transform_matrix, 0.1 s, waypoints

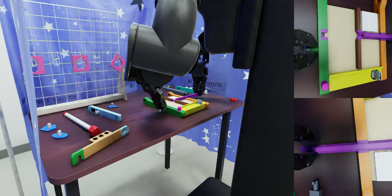R 249 -241 36, 3 -10 -100, 100 -6 3, 22. L 207 89 25, 1 -49 -87, -100 0 -1, 15. Camera -332 594 281, 76 -59 -27, -61 -79 -1
right matrix: 0.064 0.998 0.028 0.249 0.994 -0.061 -0.095 -0.241 -0.093 0.034 -0.995 0.036; gripper: 0.022
left matrix: -0.003 -1.000 0.008 0.207 -0.873 -0.001 -0.487 0.089 0.487 -0.008 -0.873 0.025; gripper: 0.015

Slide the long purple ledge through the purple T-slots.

right matrix: 0.053 0.998 0.025 0.248 0.995 -0.051 -0.083 -0.240 -0.081 0.030 -0.996 0.036; gripper: 0.000
left matrix: -0.009 -1.000 -0.005 0.203 -0.865 0.010 -0.501 0.079 0.501 0.000 -0.865 0.025; gripper: 0.000
